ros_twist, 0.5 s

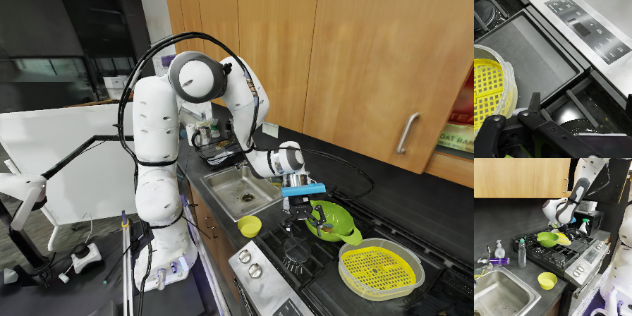R 406 -227 196, -26 -62 -74, -82 55 -17, 88. Camera 3 -529 763, 40 79 -46, 88 -47 -5

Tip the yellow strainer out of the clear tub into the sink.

twist: {linear: {x: 0.046, y: -0.089, z: -0.024}, angular: {x: -0.02, y: 0.10, z: 0.17}}
gripper: {position: 0.088}
